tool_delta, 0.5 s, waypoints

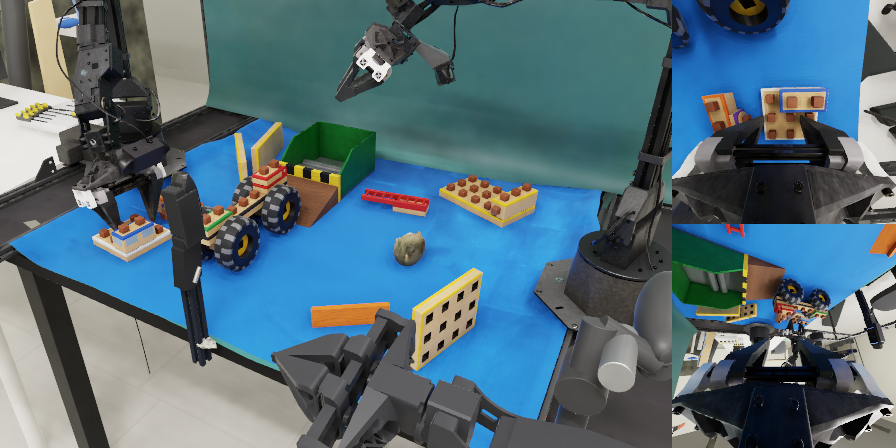R 14 296 929, -63 78 0, -8 -6 -99, 43. L -350 516 877, 21 97 -15, -61 1 -79, 59. Camera 546, 0 51 86, 100 0 0

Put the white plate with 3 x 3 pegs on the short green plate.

R500500500500500500501 L502498500500500498501
